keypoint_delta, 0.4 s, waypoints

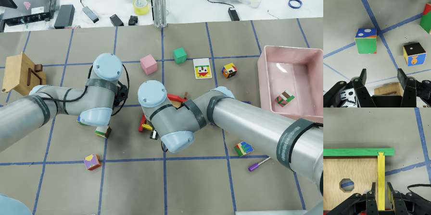R -40 769 252, 2 100 1, -25 1 -97, 28. L -301 705 382, -46 87 20, -40 0 -92, 65. Camera 801, -4 91 41, 100 4 0

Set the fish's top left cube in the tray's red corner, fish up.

R500470500502500504500500495 L500500500502500504498500496
